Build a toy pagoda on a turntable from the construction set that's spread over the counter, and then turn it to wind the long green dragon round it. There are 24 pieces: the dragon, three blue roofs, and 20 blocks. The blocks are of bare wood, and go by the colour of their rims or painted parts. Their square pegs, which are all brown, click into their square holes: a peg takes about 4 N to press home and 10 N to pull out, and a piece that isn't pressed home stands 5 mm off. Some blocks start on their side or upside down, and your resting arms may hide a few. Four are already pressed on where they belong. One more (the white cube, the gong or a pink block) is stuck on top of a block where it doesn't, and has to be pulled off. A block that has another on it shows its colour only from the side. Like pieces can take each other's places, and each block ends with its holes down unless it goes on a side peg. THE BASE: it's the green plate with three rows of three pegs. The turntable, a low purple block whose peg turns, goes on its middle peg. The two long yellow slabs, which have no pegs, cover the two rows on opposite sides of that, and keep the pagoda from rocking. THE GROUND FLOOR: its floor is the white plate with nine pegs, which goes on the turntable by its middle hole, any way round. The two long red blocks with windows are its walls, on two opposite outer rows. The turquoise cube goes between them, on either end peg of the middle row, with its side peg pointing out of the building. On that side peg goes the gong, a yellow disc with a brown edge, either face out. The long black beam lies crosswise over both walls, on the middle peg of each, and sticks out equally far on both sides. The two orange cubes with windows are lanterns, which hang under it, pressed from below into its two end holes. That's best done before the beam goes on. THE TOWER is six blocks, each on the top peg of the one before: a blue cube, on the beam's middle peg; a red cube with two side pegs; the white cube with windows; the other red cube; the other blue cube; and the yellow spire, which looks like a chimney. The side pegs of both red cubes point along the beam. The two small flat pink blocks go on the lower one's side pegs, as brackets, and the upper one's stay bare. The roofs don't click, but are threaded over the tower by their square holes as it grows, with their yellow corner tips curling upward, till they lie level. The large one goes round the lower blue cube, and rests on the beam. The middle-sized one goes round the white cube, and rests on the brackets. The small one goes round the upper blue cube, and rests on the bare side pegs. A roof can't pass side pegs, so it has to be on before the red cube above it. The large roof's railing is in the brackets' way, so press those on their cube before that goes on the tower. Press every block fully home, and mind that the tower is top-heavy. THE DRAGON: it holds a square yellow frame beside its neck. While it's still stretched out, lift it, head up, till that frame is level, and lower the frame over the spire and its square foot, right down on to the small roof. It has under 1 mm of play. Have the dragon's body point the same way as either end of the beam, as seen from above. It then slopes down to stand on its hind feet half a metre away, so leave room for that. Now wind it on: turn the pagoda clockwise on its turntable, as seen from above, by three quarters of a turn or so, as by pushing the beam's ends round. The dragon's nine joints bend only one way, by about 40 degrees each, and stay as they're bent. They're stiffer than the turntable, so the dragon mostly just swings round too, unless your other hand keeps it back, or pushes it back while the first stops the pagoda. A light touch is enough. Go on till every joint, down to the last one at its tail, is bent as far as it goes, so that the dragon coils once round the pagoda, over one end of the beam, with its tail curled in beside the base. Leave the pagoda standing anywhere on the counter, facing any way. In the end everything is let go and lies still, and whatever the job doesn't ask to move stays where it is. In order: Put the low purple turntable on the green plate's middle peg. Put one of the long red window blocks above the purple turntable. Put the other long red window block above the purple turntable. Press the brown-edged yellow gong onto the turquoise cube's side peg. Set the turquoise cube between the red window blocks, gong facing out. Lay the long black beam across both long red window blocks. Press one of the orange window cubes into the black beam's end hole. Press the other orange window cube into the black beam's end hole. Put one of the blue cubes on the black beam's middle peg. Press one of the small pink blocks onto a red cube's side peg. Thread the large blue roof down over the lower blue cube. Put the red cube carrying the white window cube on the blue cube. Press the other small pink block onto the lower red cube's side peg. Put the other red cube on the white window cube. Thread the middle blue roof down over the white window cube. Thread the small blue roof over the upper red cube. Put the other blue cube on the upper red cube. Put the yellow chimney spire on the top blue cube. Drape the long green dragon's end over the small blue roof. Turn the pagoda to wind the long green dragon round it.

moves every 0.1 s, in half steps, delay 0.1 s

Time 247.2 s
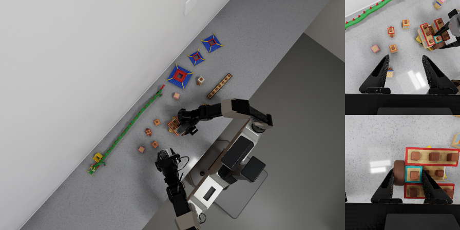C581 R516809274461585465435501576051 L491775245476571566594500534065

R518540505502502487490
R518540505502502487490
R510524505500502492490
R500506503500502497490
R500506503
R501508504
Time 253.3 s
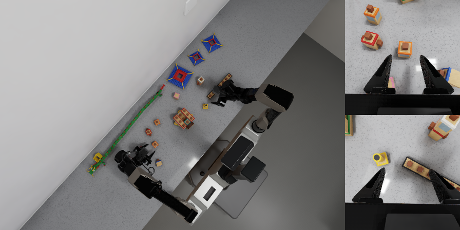C581 R570811334448582525541499591089 L470814249558558557570500429056

R564500585505550514500
R550498571505540512500
R538498555505532509500
R511490530505514509500
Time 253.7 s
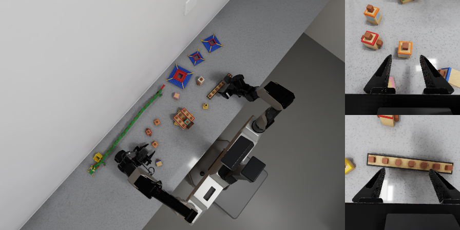C581 R583813347455579541568500574089 L470814249558558557570500429056

R494486514504502507500
R484484506505496506500
R483484505505496506500
R483484505504496507500
R483482505504496507500
R483482505504496507500
R483482505505496506500
R483482505505496506500
R483482505505494509500
R483482505505494509500
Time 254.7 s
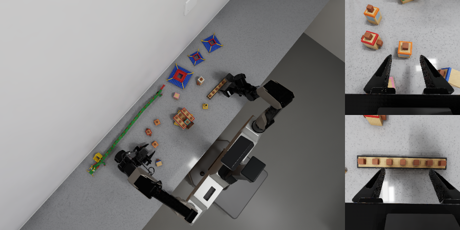C581 R585814349457579543570500572089 L470814249558558557570500429056

R483482505505496506500
R483482505505496506500
R480482504504496507500
R480482504504494507500
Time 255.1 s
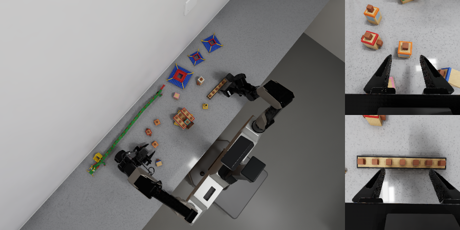C581 R585814349457579543570500571089 L470814249558558557570500429056

R481482503505494506500
R466486506508494512500 L507516507500508500500
R448490511510492518500 L512532513500518500500
R450504513509492516500 L519544518499514499500
R463518509505494509500 L524550521497508497500
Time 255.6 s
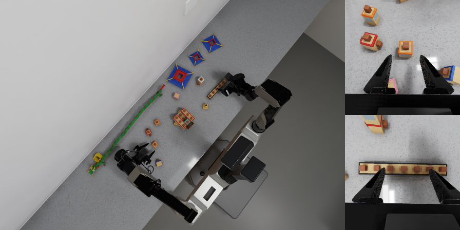C581 R580815351452575546570500572089 L470818251561558554565502424056

R471516507502494506500 L523540517497506497500
R473508505502494506500 L519530512
R474496504504494507500 L512518508
R477486501507494507500 L508508503
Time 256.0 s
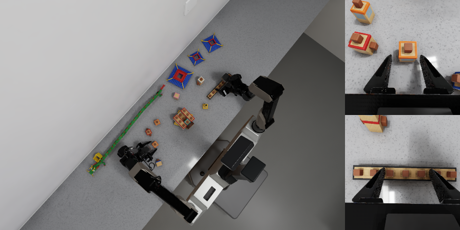C581 R579820352453576545569501572089 L473823253563557552564501423056

R480484502505494506500 L507504502
R480482502504494507500 L504502502
R479482503504496507500 L504502502
R480482502504496507500 L504502502
